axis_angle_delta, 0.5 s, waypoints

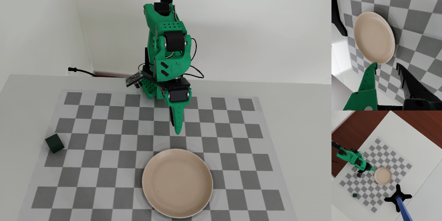R 148 30 81, 47 10 -87, -86 -17 -48, 29. Camera 415 -10 469, -61 4 -79, -3 100 7

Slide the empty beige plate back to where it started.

position: 0.0 0.0 0.4; rotation: 0.20 -0.98 -0.01 0.4; gripper: 3.1
